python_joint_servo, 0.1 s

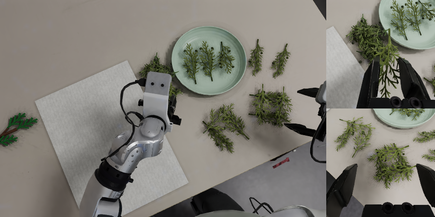R joints 26 -68 -27 12 40 9 73, 213 -319 103, 60 55 -58, 68 -74 -1, 82. L joints -52 17 -35 0 -77 61 41, 352 -58 94, 61 -47 -64, -58 -81 4, 25. Camera 89 54 926, 27 -11 -96, -36 -93 0
right.servo_j([0.453, -1.185, -0.473, 0.209, 0.704, 0.157, 1.276])
right.gripper.move(0.082)
left.servo_j([-0.906, 0.299, -0.618, 0.000, -1.338, 1.064, 0.723])
left.gripper.move(0.025)

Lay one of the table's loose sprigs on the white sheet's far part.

left.servo_j([-0.893, 0.339, -0.565, 0.051, -1.320, 1.024, 0.743])
left.gripper.move(0.000)
